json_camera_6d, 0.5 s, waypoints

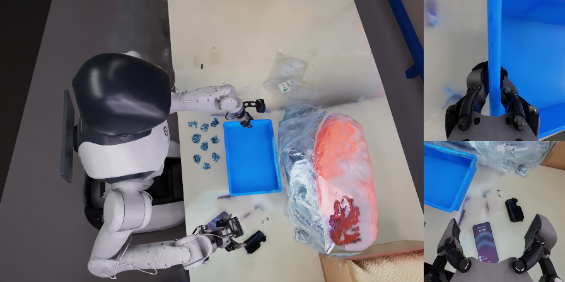R 108 357 1105, 76 -12 63, 38 88 -29, 120. L 193 -81 1400, 50 46 73, 7 82 -56, 7. Camera 1368, 0 -30 -95
{"right": {"position": [0.108, 0.357, 1.105], "rotation": [0.517, -0.466, -0.718, 0.384, 0.876, -0.292], "gripper": 0.120}, "left": {"position": [0.193, -0.081, 1.400], "rotation": [0.863, -0.333, -0.381, 0.068, 0.823, -0.565], "gripper": 0.007}}

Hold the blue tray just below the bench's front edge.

{"right": {"position": [0.108, 0.357, 1.105], "rotation": [0.517, -0.466, -0.718, 0.384, 0.876, -0.292], "gripper": 0.120}, "left": {"position": [0.045, -0.210, 1.442], "rotation": [0.862, -0.339, -0.376, 0.079, 0.824, -0.561], "gripper": 0.000}}
